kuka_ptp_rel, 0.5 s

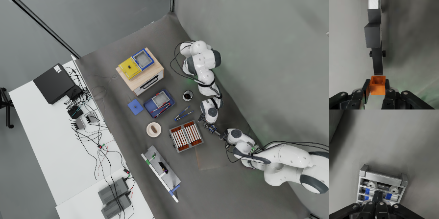R joints 50 30 21 -127 -9 168 139, 146 73 34, -9 28 -96, -87 -49 -6, 0. L joints -43 -12 -30 -168 -4 136 8, 86 312 58, -8 35 -94, -96 -26 -2, 25. Camera 563 -58 1479, -8 -15 -99, -86 50 0

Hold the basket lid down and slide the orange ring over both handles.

L: PTP_REL {A1 0.12, A2 0.00, A3 0.06, A4 -0.02, A5 0.11, A6 0.06, A7 0.10}
L: GRIP(0.5)
